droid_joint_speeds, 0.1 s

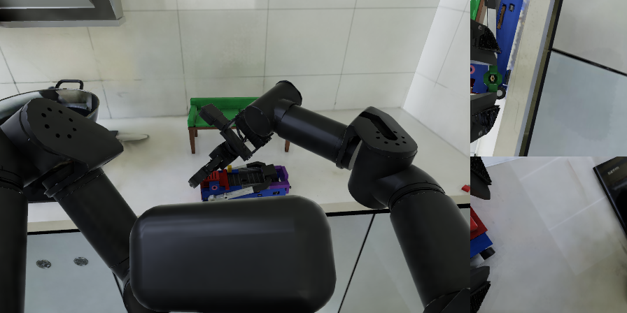R joints -100 -12 89 -55 -80 55 28, 612 73 32, 20 61 -77, 85 -50 -17, 82. L joints -123 12 -148 -141 -54 72 -70, 471 31 32, 87 -9 -48, -3 97 -23, 35. Camera -67 20 562, 83 -7 -55, -8 -100 0

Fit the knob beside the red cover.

[0.00, 0.00, 0.00, 0.00, 0.00, 0.00, 0.00, 0.00, 0.21, 0.33, 0.19, 0.15, -0.27, -0.38, -0.16, 1.00]
